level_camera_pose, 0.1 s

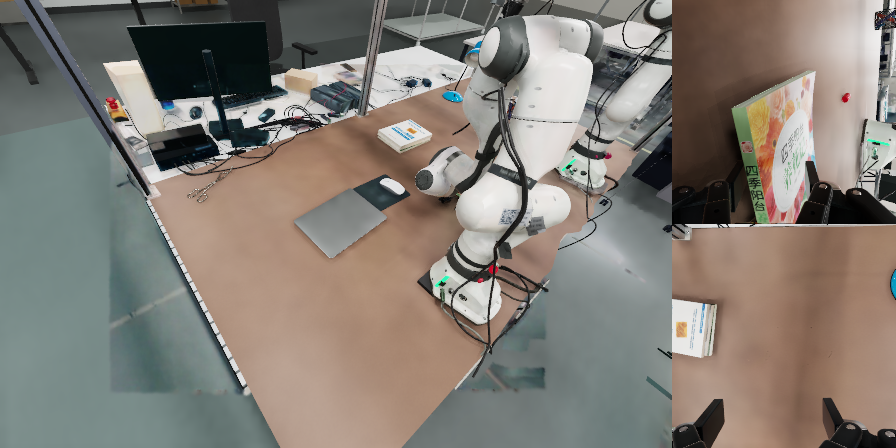R 800 356 1527, -19 98 -6, 69 18 70, 83. L 603 733 856, 73 50 46, 43 -87 26, 53. Camera 767, 7 76 65, 100 -9 0
R700589632481598494569518570083 L651683464573550546543413526053

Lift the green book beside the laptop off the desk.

R697594624476595482564530571083 L654683464573551545544414527053
